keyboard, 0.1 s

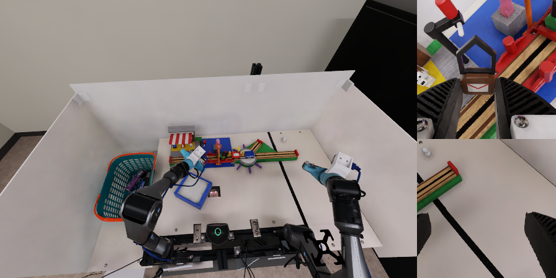R 471 612 297, 41 71 57, 81 0 -59, 89. L -64 776 492, 31 61 72, 71 35 -61, 28. Camera 866, -1 79 62, 100 1 0

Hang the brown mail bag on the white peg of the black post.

L> w3 k1 q1 l2 x12
